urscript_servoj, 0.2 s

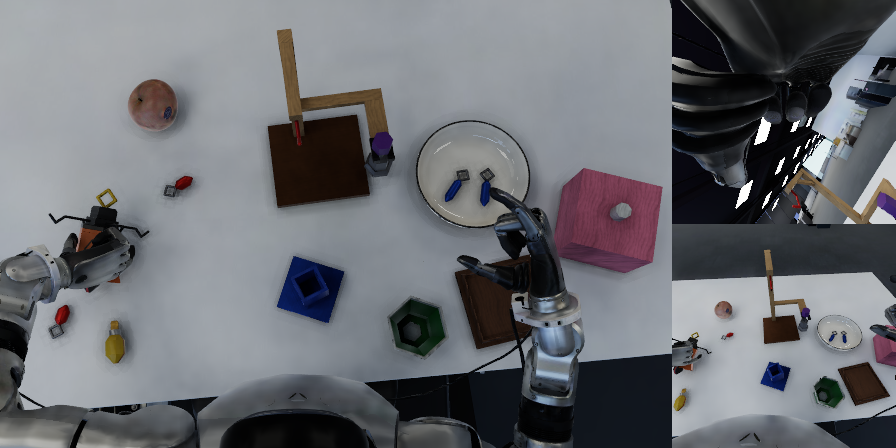R joints 21 -45 -27 -24 35 -18 18, 235 -195 306, 30 95 7, -75 28 -60, 69, tips -18 -57 139, -20 -142 132, 0 -77 86, 15 -79 83, 27 -83 74. L joints -30 85 -70 16 112 3 52, 285 310 68, 70 29 -65, -7 -88 -47, 69, tips -6 58 136, -10 143 130, 6 81 79, 21 83 75, 35 84 71. Camera 69 -38 956, 26 0 -97, -1 -100 0
servoj([0.3680, -0.7892, -0.4702, -0.4251, 0.6106, -0.3188, 0.3060]) # right
rq_move(60) # right
set_thumb([-0.018, -0.057, 0.139]) # right
set_index([-0.020, -0.142, 0.132]) # right
set_middle([0.000, -0.077, 0.086]) # right
set_ring([0.015, -0.079, 0.083]) # right
set_little([0.027, -0.083, 0.074]) # right
servoj([-0.5209, 1.4791, -1.2206, 0.2880, 1.9548, 0.0455, 0.9001]) # left
rq_move(61) # left
set_thumb([-0.006, 0.058, 0.136]) # left
set_index([-0.010, 0.143, 0.130]) # left
set_middle([0.006, 0.081, 0.079]) # left
set_ring([0.021, 0.083, 0.075]) # left
set_little([0.035, 0.084, 0.071]) # left

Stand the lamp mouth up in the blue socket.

rq_move(50) # right
set_index([-0.019, -0.142, 0.132]) # right
servoj([-0.5580, 1.4189, -1.2722, 0.3930, 1.9627, 0.0658, 0.9302]) # left
rq_move(50) # left
set_index([-0.009, 0.142, 0.130]) # left
